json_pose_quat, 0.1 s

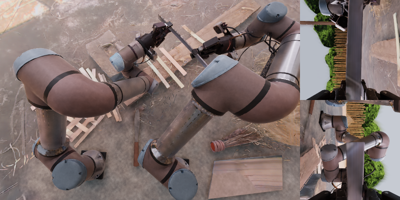R 549 -261 271, -35 94 1, 0 -1 100, 28. L 682 -143 273, 67 -74 0, -1 0 -100, 29. Camera 178 -109 837, 24 5 -97, 7 -100 -4
{"right": {"position": [0.549, -0.261, 0.271], "rotation": [0.126, 0.125, -0.693, -0.699], "gripper": 0.028}, "left": {"position": [0.682, -0.143, 0.273], "rotation": [0.251, -0.258, 0.659, -0.660], "gripper": 0.029}}

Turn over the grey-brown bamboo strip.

{"right": {"rotation": [0.126, 0.125, -0.692, -0.699], "gripper": 0.047}, "left": {"position": [0.682, -0.142, 0.272], "rotation": [0.252, -0.258, 0.659, -0.660], "gripper": 0.000}}
